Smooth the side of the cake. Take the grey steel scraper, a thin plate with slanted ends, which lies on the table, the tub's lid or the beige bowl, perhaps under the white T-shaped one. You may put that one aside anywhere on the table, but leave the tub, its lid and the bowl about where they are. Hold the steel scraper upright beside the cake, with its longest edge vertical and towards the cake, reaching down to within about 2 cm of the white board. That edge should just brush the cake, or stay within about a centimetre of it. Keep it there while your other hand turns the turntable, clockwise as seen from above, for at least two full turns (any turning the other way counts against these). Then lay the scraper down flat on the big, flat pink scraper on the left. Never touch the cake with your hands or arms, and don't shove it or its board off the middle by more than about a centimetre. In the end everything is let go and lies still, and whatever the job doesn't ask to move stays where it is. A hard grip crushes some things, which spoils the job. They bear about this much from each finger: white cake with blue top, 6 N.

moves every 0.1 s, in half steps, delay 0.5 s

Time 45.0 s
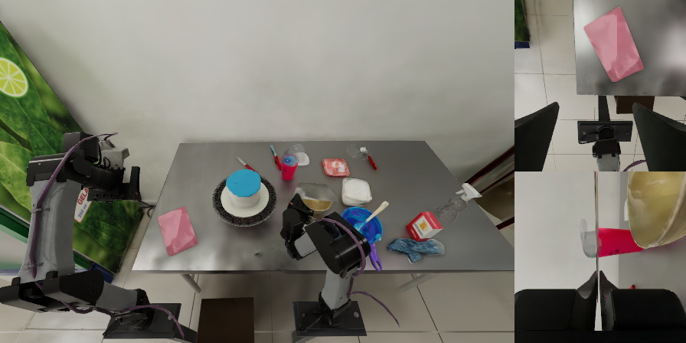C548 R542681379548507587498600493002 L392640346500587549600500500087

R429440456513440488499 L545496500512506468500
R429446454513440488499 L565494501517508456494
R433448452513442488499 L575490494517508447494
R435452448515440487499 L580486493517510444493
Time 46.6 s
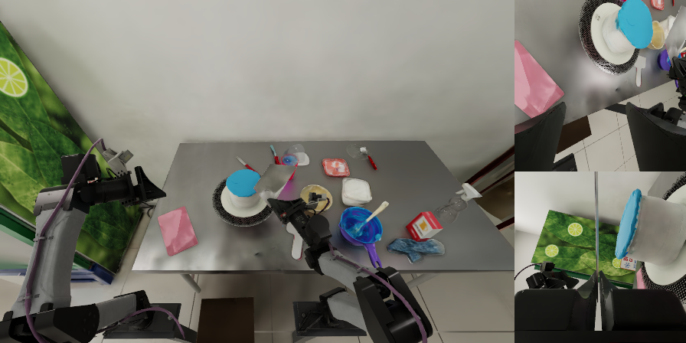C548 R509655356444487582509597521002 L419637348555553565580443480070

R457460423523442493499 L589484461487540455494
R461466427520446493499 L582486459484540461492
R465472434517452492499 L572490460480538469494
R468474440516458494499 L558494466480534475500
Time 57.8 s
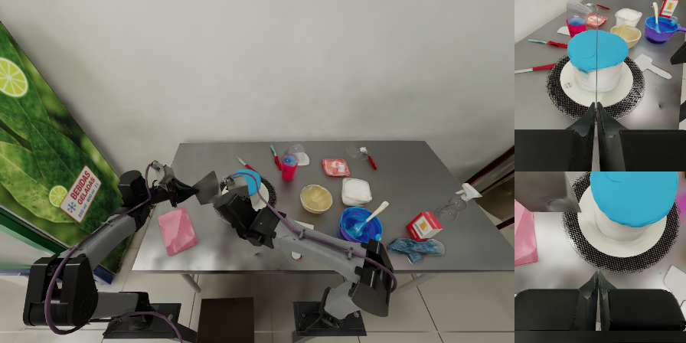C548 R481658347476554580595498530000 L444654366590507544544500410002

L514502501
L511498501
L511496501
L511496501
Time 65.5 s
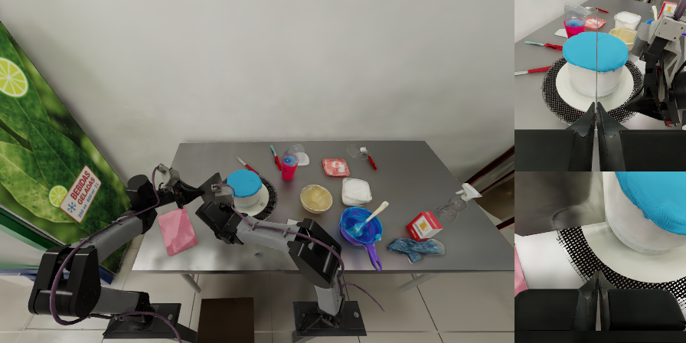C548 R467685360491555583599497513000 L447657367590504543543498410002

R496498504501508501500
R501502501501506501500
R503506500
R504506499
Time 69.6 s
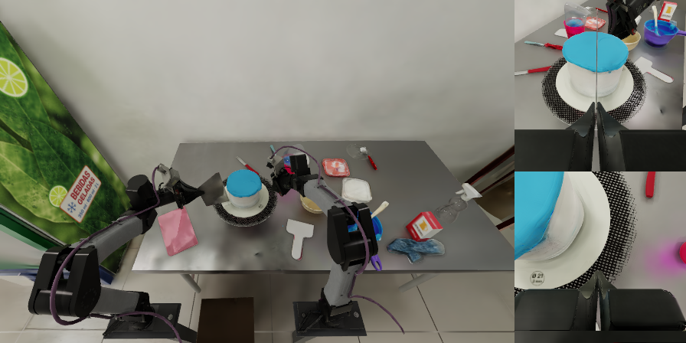C548 R512683391435559548561503579000 L447657367590504543543498410002

R442504549509460510500
R453512526509468510500
R469516504511478512500
R500514479509492510500
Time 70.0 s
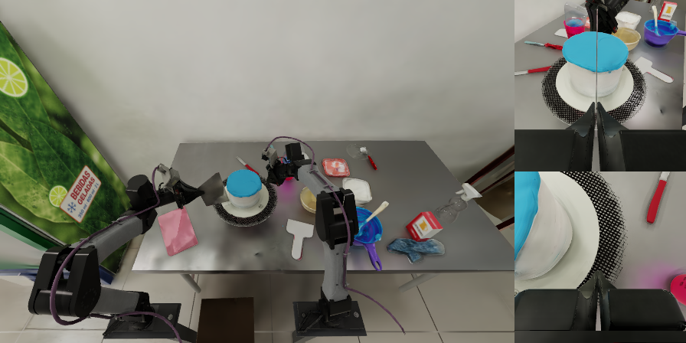C548 R507684402428559536547503588000 L447657367590504543543498410002

R521528460502504509500
R542524427494516505500
R554524411484524503500
R550524409481526503500
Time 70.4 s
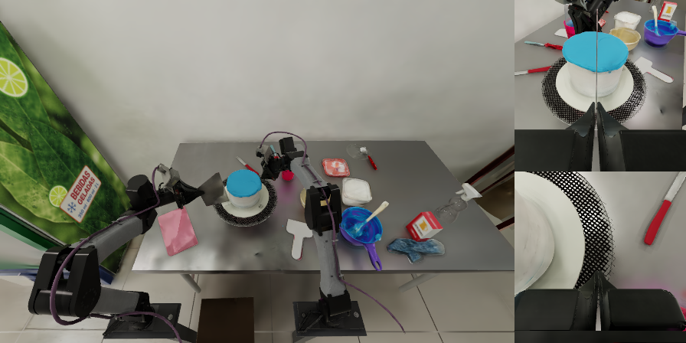C548 R501688411424559527535502594000 L447657367590504543543498410002

R536524403480526505500
R528524397483528505500
R522524399483526505500
R510522394481526506500
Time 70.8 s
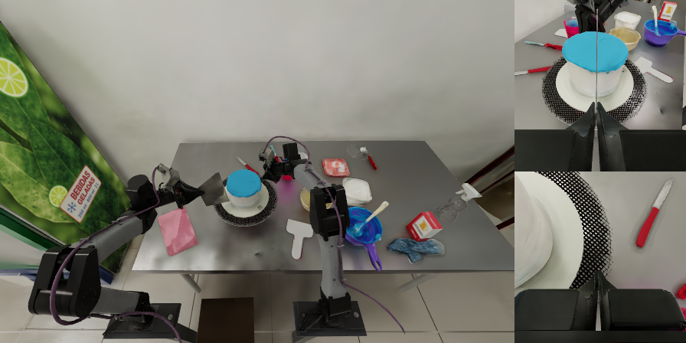C548 R504688408423553536538493592000 L447657367590504543543498410002

R499522394484528506500
R494522398486526505500
R480522397486526505500
R472520396488528505500
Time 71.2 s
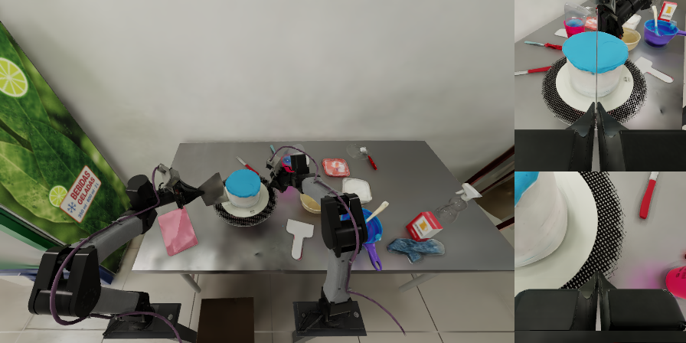C548 R512688397430553548552493585000 L447657367590504543543498410002

R468520402488526505500
R460520404487528506500
R455520414490530507500
R460522423491530505500
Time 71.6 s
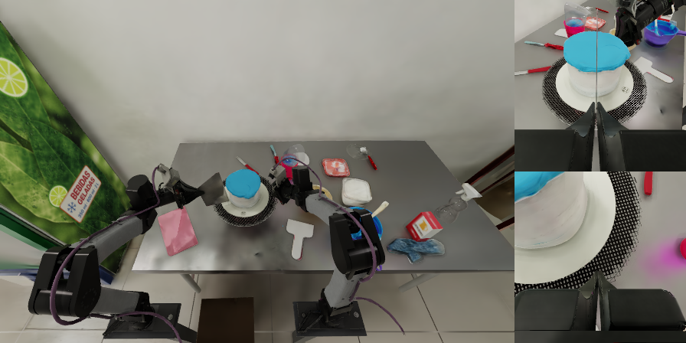C548 R514688384438553558566495575000 L447657367590504543543498410002

R457522431491532505500
R457524440493538504500
R463526450493538501500
R461526460493540501500
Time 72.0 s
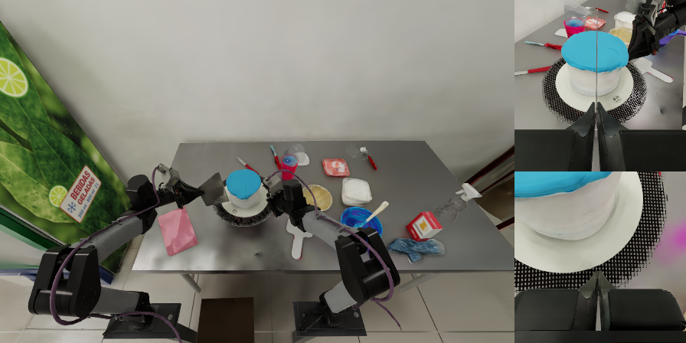C548 R507688371446553565575495566000 L447657367590504543543498410002

R459528472494544500500
R460528479496542498500
R453528486494540500500
R448530493493540498500
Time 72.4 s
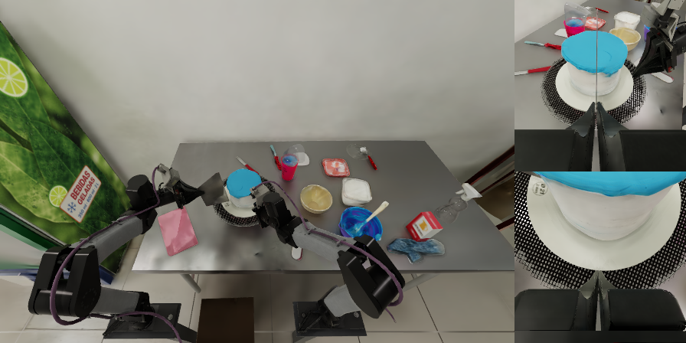C548 R495688360453553571582498557000 L447657367590504543543498410002

R448530496493534498500
R440506508494536500500
R431480516494538500500
R428464524497536503500
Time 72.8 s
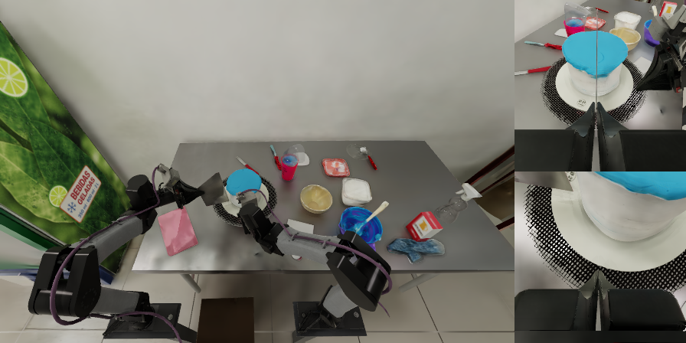C548 R485688356466552578591498541000 L447657367590504543543498410002

R429448532502532511500
R460452530506524516500
R483464523508516515500
R501486510504508507500
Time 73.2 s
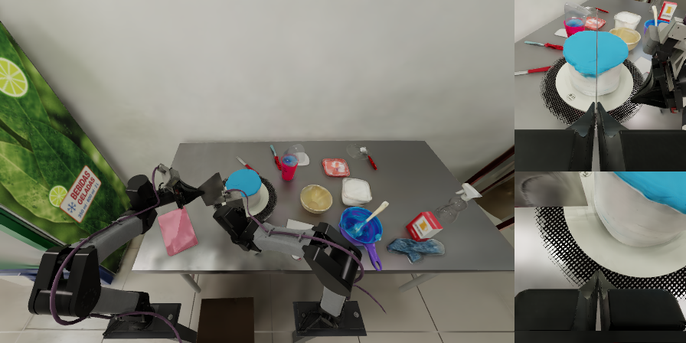C548 R474688357484554582597494523000 L447657367590504543543498410002

R503494506
R501496504
R501496504
R501496504
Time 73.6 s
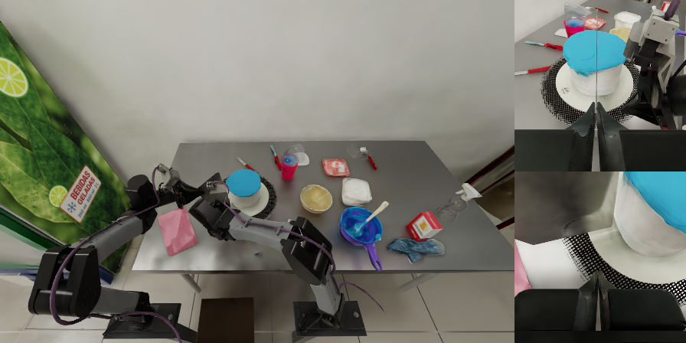C548 R464683361495555583599495510000 L447657367590504543543498410002

R501498504
hold
hold
hold
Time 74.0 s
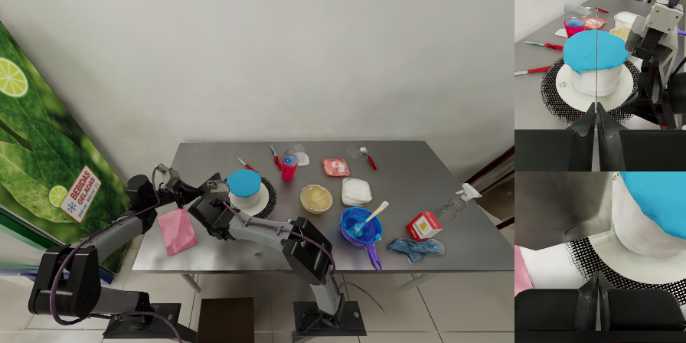C548 R464682361495554584600497507000 L447657367590504543543498410002

hold
hold
hold
hold
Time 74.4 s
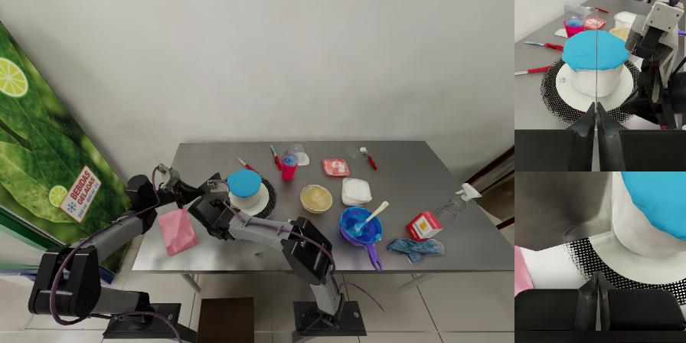C548 R464682361495554584600497507000 L447657367590504543543498410002

hold
R524496484500490500500
R550490472500480500500
R567488458497472497500
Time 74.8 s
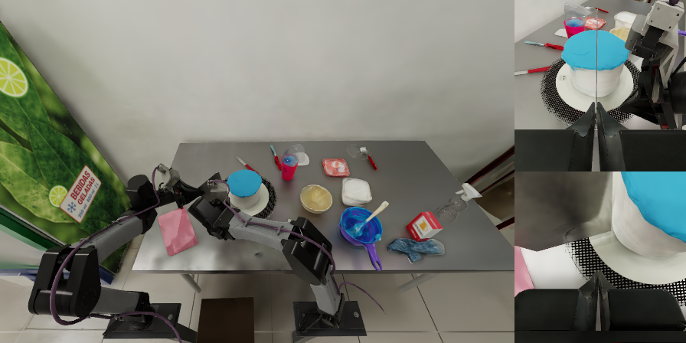C548 R464682361495554584600497507000 L447657367590504543543498410002

R578472465500468500500
R579472472500462503500
R578488473497462497500
R576498480496460496500
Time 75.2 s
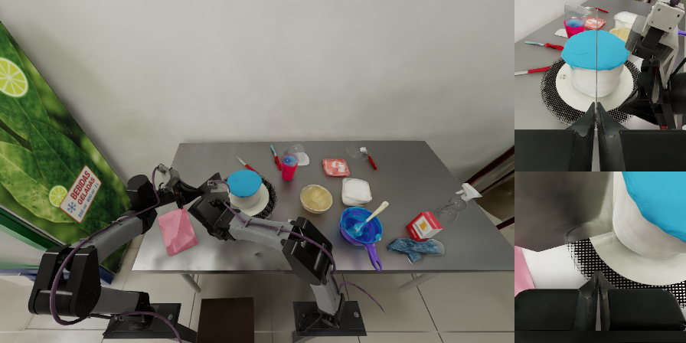C548 R465683361494554584600498509000 L447657367590504543543498410002

R573502486497456497500
R570502488497458497500
R565500498497454497500
R559500506499450499500
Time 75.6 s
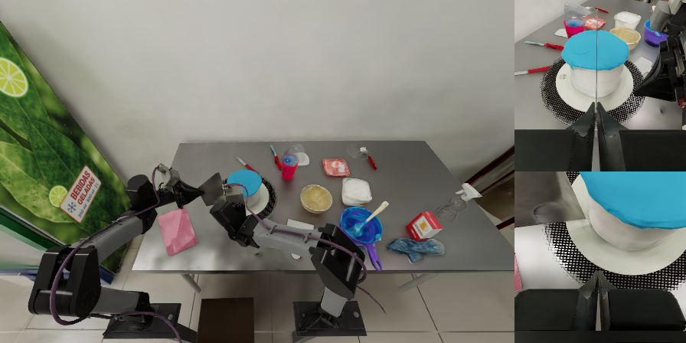C548 R478680357484553583598499520000 L447657367590504543543498410002

R554502506499452499500
R545502511500450500500
R536500519500446503500
R531498520501448504500
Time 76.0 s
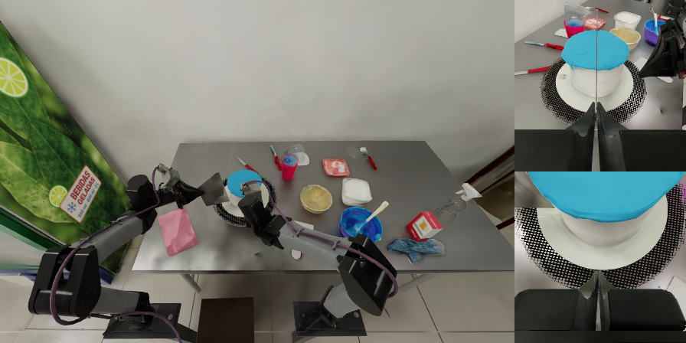C548 R492680359473554580595498533000 L447657367590504543543498410002

R520498528503446503500
R508498541503444503500
R502492544503448503500
R496488549504448504500
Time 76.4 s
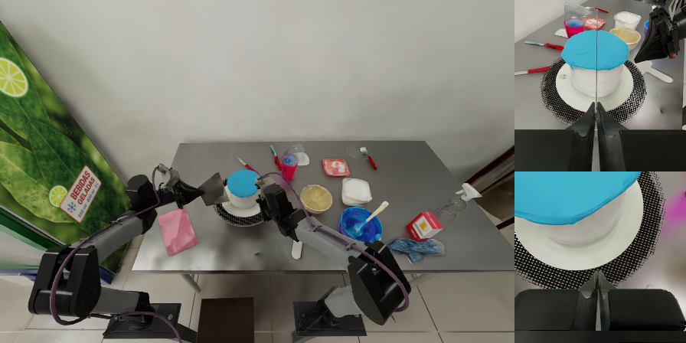C548 R504681365463556574589498545000 L447657367590504543543498410002

R488486556505446506500
R486486556505450506500
R477488555505450506500
R467484559507450507500
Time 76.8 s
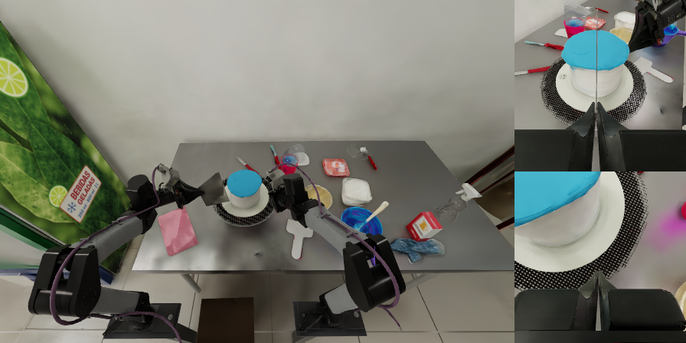C548 R513682374452557566580499559000 L447657367590504543543498410002

R466484558508454509500
R459490556508454509500
R452494554505454509500
R449494551508456509500
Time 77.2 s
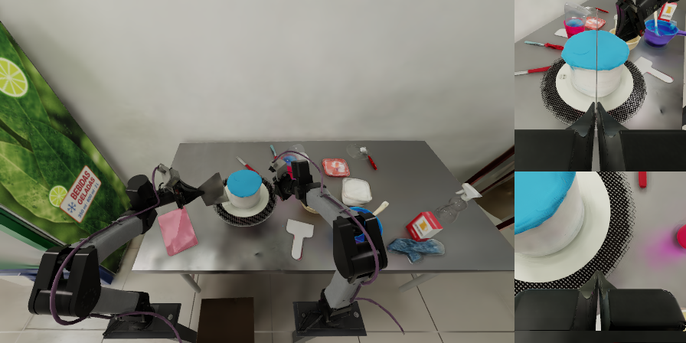C548 R515682386441559555568501573000 L447657367590504543543498410002

R442502546508458509500
R433506542508458509500
R430508539507458510500
R443518514507468510500
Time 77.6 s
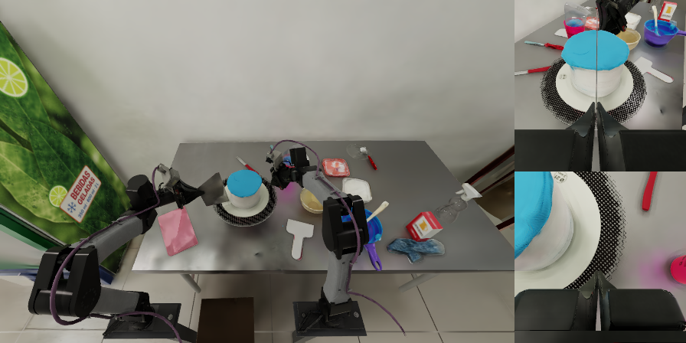C548 R511683398431559543554502584000 L447657367590504543543498410002

R458522495507476510500
R487520471504492510500
R510530454500502508500
R531524421493514507500
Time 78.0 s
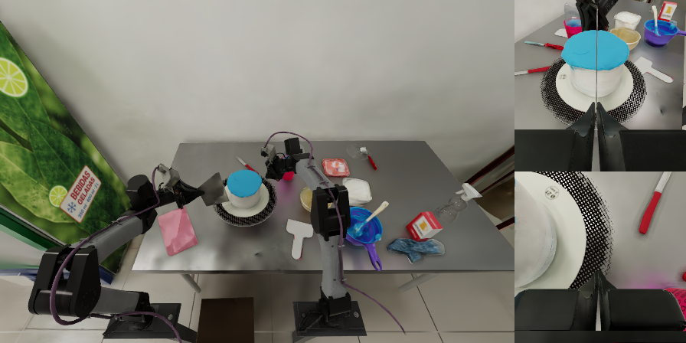C548 R505685409426559532541502591000 L447657367590504543543498410002

R546526402484524503500
R541526402479524503500
R528524397479526503500
R519524392483526505500
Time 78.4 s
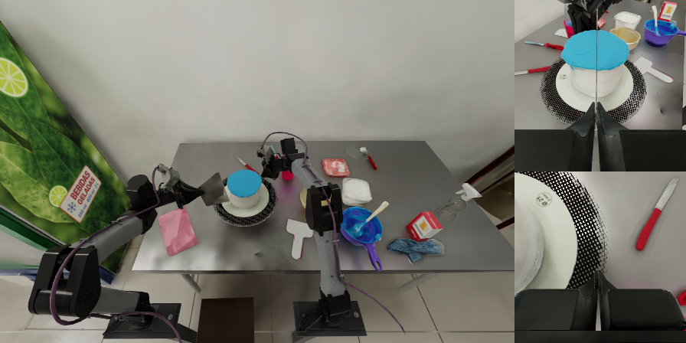C548 R502688413422554531534496594000 L447657367590504543543498410002

R513524392481526506500
R499524388481526506500
R489522386483526505500
R485522390483524505500
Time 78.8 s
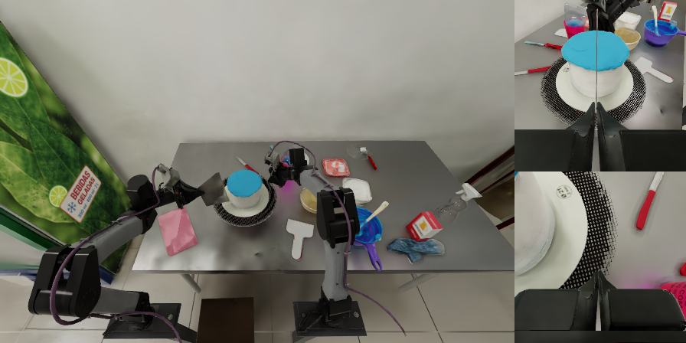C548 R510688404426553542546493589000 L447657367590504543543498410002

R471522389484524506500
R462522389487526506500
R459520394487524506500
R452522398487526506500
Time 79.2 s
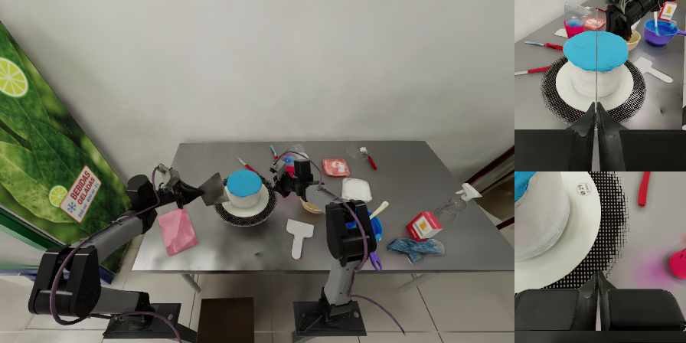C548 R515688392434552554560494580000 L447657367590504543543498410002

R450522405487530506500
R456522415488530505500
R450524424490532504500
R448524433493536504500
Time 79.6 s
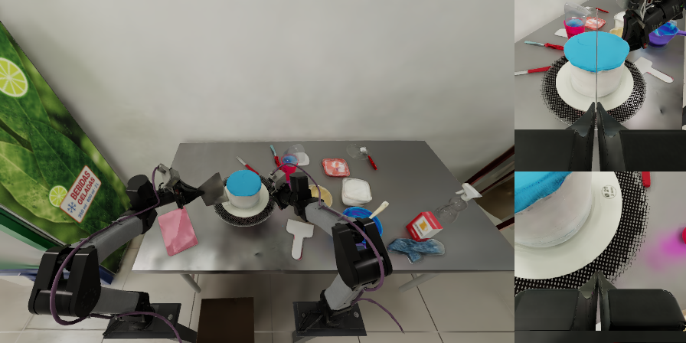C548 R512688378443553563571494570000 L447657367590504543543498410002

R456526442494536503500
R457528452494538503500
R454528464494542500500
R455528473493540498500
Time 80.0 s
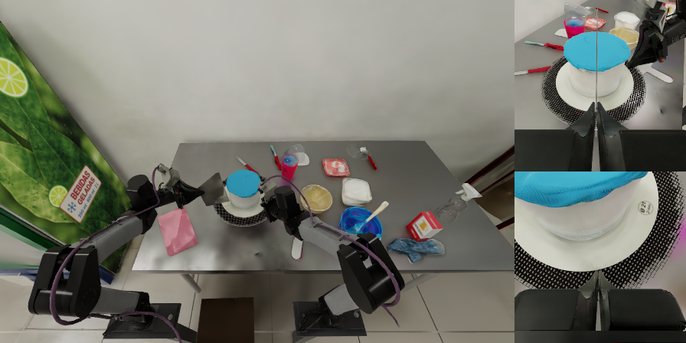C548 R503688366450553568579497561000 L447657367590504543543498410002

R447528480493540498500
R444530488493540498500
R447532491496536498500
R438506502496538501500
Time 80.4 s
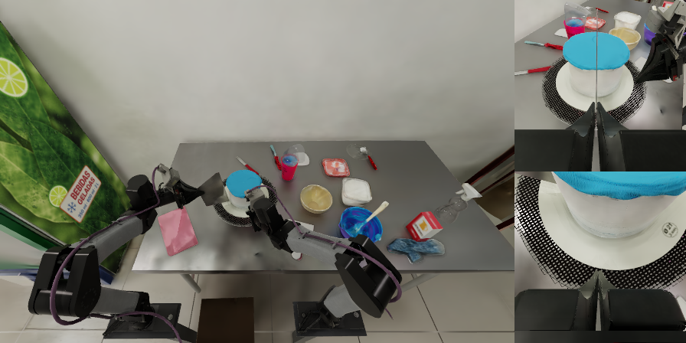C548 R491688358459552575587498549000 L447657367590504543543498410002

R431482510494540500500
R431464519497536503500
R429446526504532510500
R458452522506524513500
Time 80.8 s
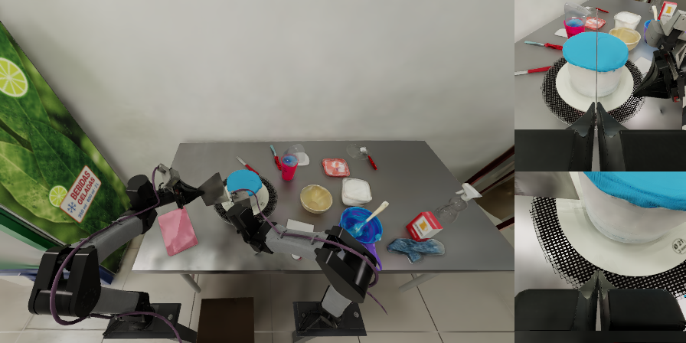C548 R479688357474552581595498532000 L447657367590504543543498410002

R478470512508514512500
R496492498503506506500
R498502491
R498504491
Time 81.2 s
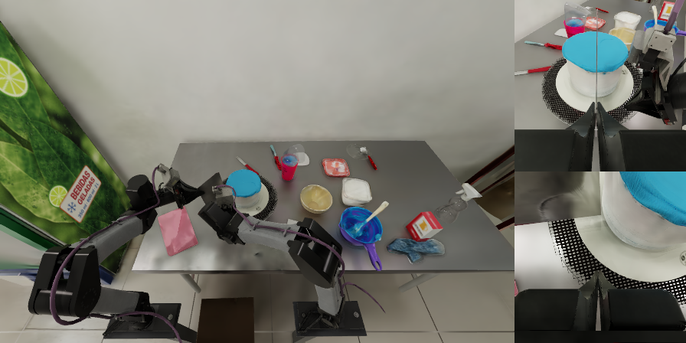C548 R468687359492557582599492515000 L447657367590504543543498410002

R496502493
R496502493
R497502494
hold
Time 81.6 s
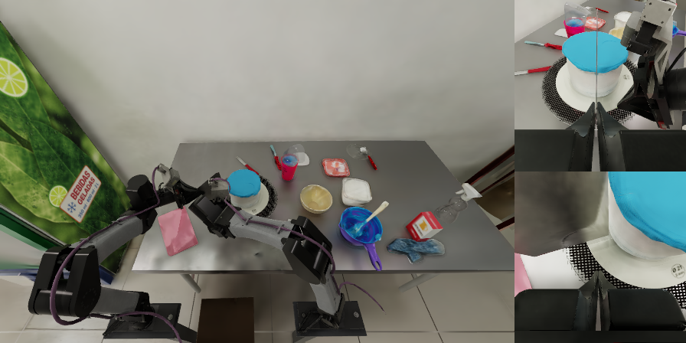C548 R465682363496554584600497507000 L447657367590504543543498410002

hold
hold
hold
hold
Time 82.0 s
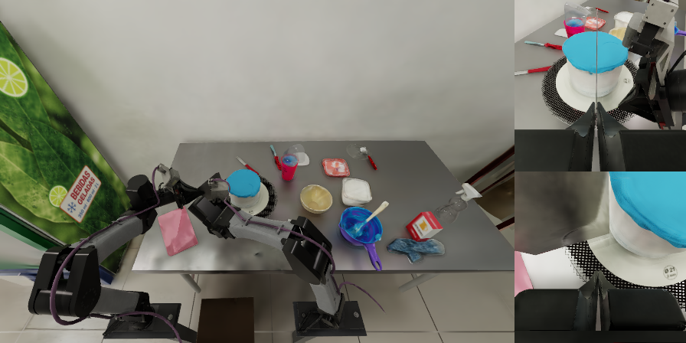C548 R464682362496554584600498507000 L447657367590504543543498410002

hold
hold
R526498484501490499500
R551492470500480500500
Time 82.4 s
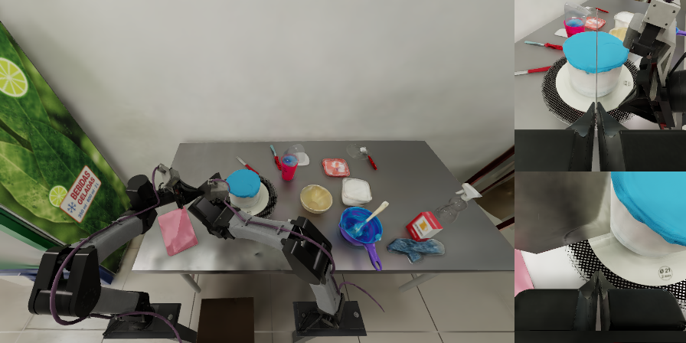C548 R464682362496554584600498507000 L447657367590504543543498410002

R567486461500474497500
R572464470500468503500
R578462479501464504500
R580478485499464501500
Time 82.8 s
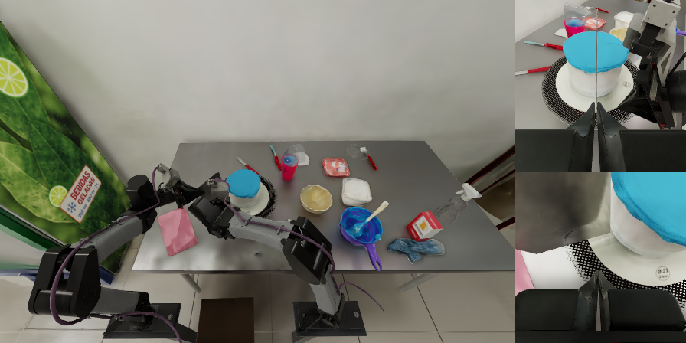C548 R464682362495554584600498507000 L447657367590504543543498410002

R578488492499462499500
R577494496499458499500
R571494498499458499500
R567492509500456500500
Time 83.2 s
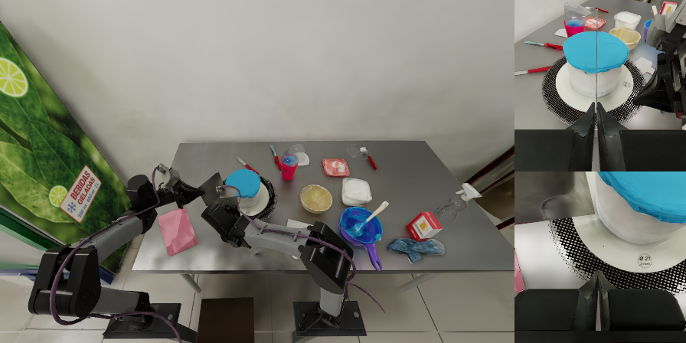C548 R474683356487554583598497518000 L447657367590504543543498410002

R563490516501452501500
R557492516501454501500
R547492522501452501500
R539490529501448504500
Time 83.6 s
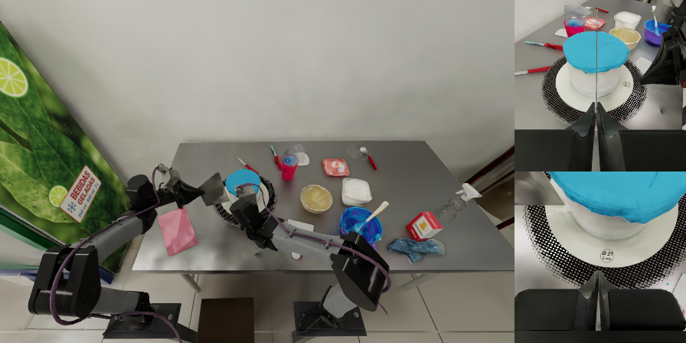C548 R488682356476555580595498530000 L447657367590504543543498410002

R535490530504450504500
R523486541504448504500
R513486553505446506500
R508482557505450506500
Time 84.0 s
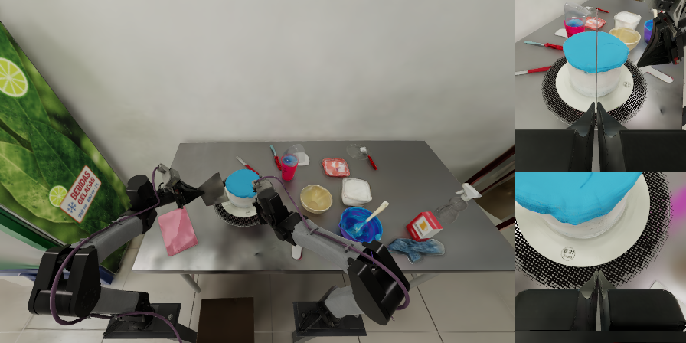C548 R501682362466557575591498542000 L447657367590504543543498410002

R502480560507450507500
R494478565508448506500
R491476565510452508500
R484478566510452508500
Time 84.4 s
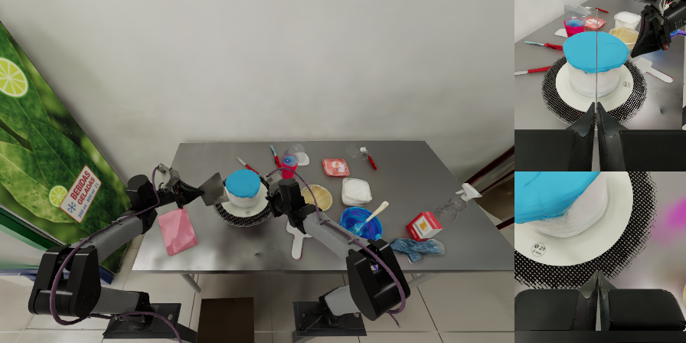C548 R511683370454558567583499556000 L447657367590504543543498410002

R478476571510452508500
R475474568511456509500
R468480566512456511500
R460482566511456509500
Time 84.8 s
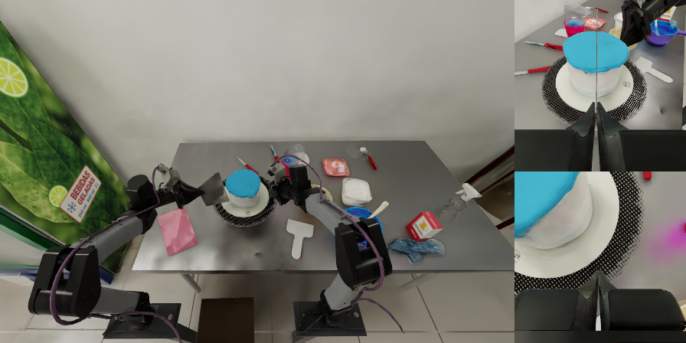C548 R513683382443559557571501570000 L447657367590504543543498410002

R460486563511458509500
R452494557511458509500
R442500552511458512500
R441502551511460512500
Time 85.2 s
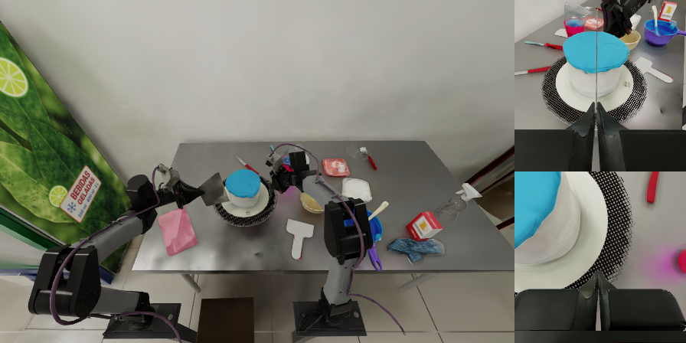C548 R511684394433560545557503582000 L447657367590504543543498410002

R453510526509470510500
R469514504511478512500
R498514480508494512500
R519528461502504509500
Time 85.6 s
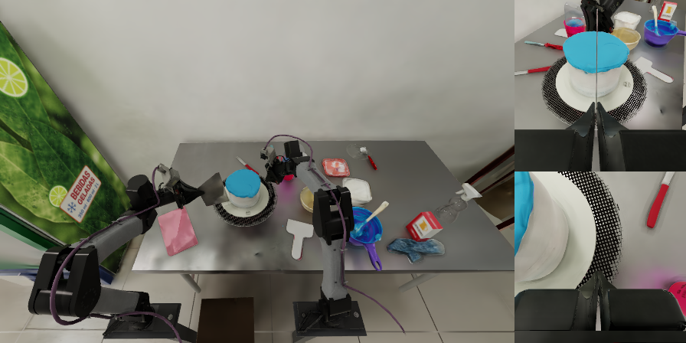C548 R506685405427560533543504590000 L447657367590504543543498410002

R542524427493516504500
R556524410484526503500
R549524411481526503500
R536524406480528505500
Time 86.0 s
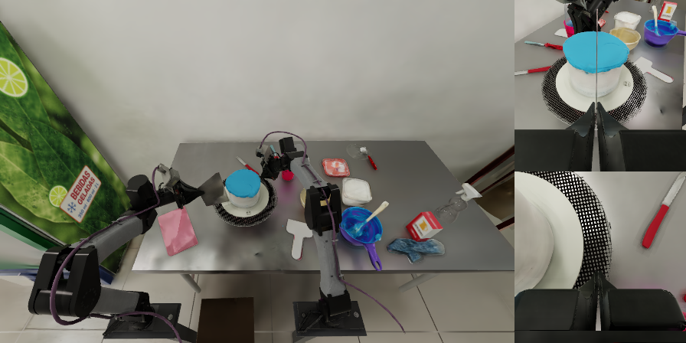C548 R501688411422556528533499594000 L447657367590504543543498410002

R528524400483528505500
R524522401481526506500
R511522396481528506500
R500522395486530505500
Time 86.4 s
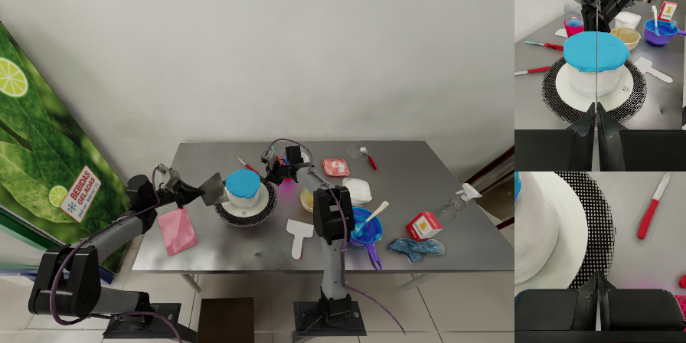C548 R507688405424553539542493591000 L447657367590504543543498410002

R494522398486528505500
R481520398486528505500
R471520399487528506500
R470520403487526506500
